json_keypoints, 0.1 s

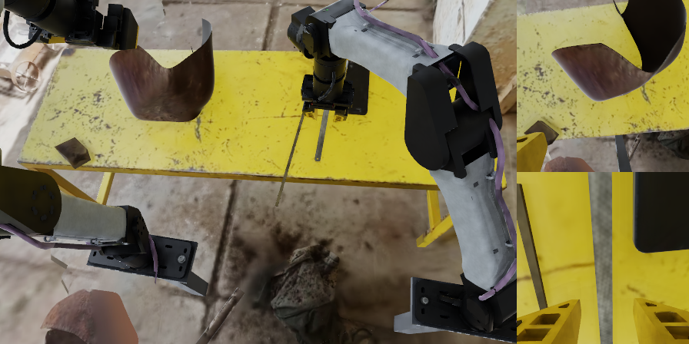R 347 -15 32, -3 -3 -100, -5 -100 3, 35. L 275 355 294, 44 1 -90, 0 -100 -1, 94. Camera -108 -14 699, 41 16 -90, 18 -98 -9
{"right": {"points": [351.4, -11.6, 151.8, 348.6, 12.8, 31.1, 345.9, -42.4, 32.7]}, "left": {"points": [222.5, 353.9, 401.9, 275.0, 297.3, 293.7, 275.1, 411.7, 294.4]}}

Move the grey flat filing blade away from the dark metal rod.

{"right": {"points": [357.3, -15.4, 158.9, 357.7, 12.0, 38.8, 354.4, -44.3, 39.1]}, "left": {"points": [222.4, 353.9, 402.0, 275.0, 297.3, 293.8, 275.1, 411.7, 294.5]}}
